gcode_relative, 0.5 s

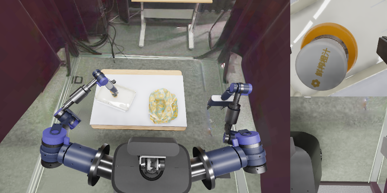R 411 -475 185, 2 1 -100, 1 -100 -1, 90. L 592 304 132, 18 -18 -97, -74 -68 -1, 90. Camera -122 16 1380, 46 2 -89, 2 -100 -1

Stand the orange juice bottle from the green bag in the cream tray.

T2 G91 G1 X-0.8 Y-2.2 Z79.5 A0.0 B-0.1 C0.0 S89.5
